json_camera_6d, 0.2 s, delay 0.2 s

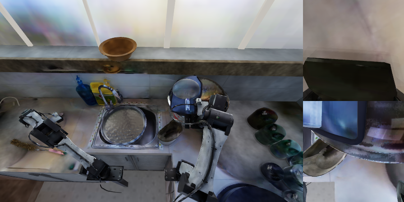R 227 107 645, -1 18 98, 100 3 1, 98. L -715 220 930, -2 53 85, 88 41 -24, 59. Camera 887, 0 -62 -79
{"right": {"position": [0.227, 0.107, 0.645], "rotation": [0.030, -0.984, 0.178, 0.999, 0.032, 0.008], "gripper": 0.098}, "left": {"position": [-0.715, 0.220, 0.930], "rotation": [0.474, -0.743, 0.473, 0.881, 0.411, -0.236], "gripper": 0.059}}

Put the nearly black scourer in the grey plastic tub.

{"right": {"position": [0.227, 0.107, 0.645], "rotation": [0.030, -0.984, 0.178, 0.999, 0.032, 0.007], "gripper": 0.098}, "left": {"position": [-0.689, 0.186, 0.871], "rotation": [0.477, -0.742, 0.472, 0.878, 0.430, -0.211], "gripper": 0.053}}
